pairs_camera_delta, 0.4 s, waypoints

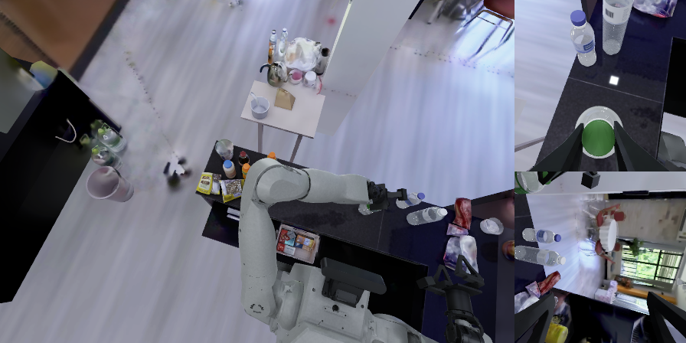R 604 287 806, 29 -74 61, 11 -61 -79, 89. L 536 123 1098, 65 25 71, -4 95 -29, 28. Camera 1340, 0 -31 -95

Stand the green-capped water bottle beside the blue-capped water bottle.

R: grip=-1 | L: position x=+96 y=+5 z=+0 rotation rx=+1.0 ry=+0.9 rz=+0.9 grip=-28
